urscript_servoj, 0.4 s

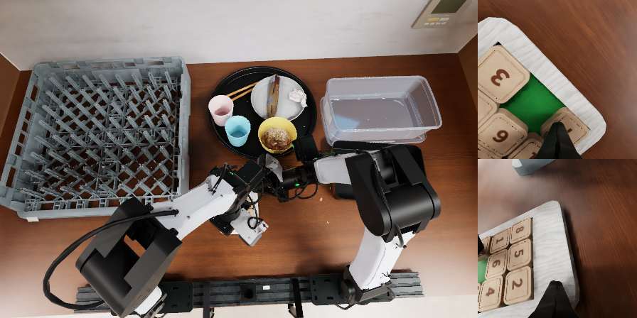R joints 13 117 48 -9 -60 -46, 272 -31 22, -10 87 -48, 88 -14 -45, 0. L joints -43 104 57 -49 6 88, 180 47 26, -17 -1 -98, -73 68 12, 0. Camera 68 25 794, 37 -1 -93, -5 -100 -1
servoj([0.2299, 2.0465, 0.8326, -0.1504, -1.0491, -0.7959]) # right
rq_move(255) # right
servoj([-0.7534, 1.8221, 1.0024, -0.8620, 0.1121, 1.5405]) # left
rq_move(255) # left

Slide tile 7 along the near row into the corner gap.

servoj([0.2284, 2.0554, 0.8279, -0.1521, -0.9801, -0.7914]) # right
servoj([-0.7217, 1.8235, 0.9667, -0.8927, 0.0662, 1.5746]) # left
